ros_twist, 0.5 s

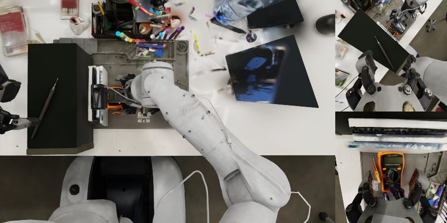R 370 -65 35, -3 50 -87, 100 5 0, 105. L 323 110 270, 19 -56 -81, -73 -62 26, 85. Camera 288 -202 861, 4 -1 -100, 1 -100 1

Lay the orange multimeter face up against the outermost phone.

right_twist: {linear: {x: 0.000, y: -0.013, z: 0.135}, angular: {x: 0.00, y: 0.01, z: 0.00}}
right_gripper: {position: 0.105}
left_twist: {linear: {x: 0.000, y: 0.000, z: 0.000}, angular: {x: 0.00, y: 0.00, z: 0.00}}
left_gripper: {position: 0.086}
